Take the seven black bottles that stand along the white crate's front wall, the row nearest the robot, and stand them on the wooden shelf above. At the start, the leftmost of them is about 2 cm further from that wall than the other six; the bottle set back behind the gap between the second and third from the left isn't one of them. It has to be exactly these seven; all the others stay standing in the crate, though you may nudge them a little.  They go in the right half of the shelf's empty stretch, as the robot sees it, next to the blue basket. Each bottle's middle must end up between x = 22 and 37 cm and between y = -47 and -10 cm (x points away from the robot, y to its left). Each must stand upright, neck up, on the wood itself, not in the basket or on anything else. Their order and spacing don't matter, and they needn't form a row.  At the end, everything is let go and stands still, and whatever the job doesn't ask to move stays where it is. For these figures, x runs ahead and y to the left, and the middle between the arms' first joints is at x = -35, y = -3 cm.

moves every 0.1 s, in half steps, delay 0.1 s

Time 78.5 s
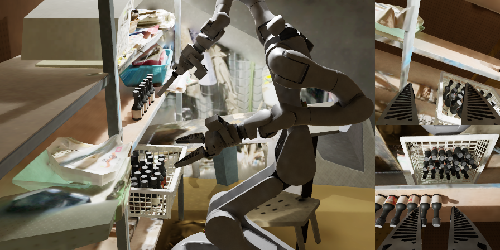C520 R469631712437577507489500401070e552531779 L487663623409541513499469595119e651615613

hold
hold
hold
hold
hold
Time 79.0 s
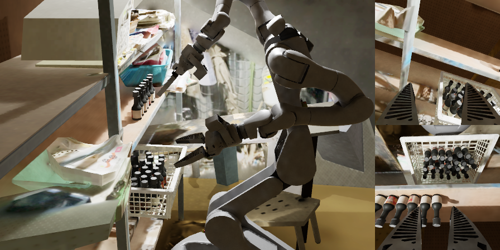C520 R469631712437577507489500401070e552531779 L487663623409541513499469595119e651615613

done
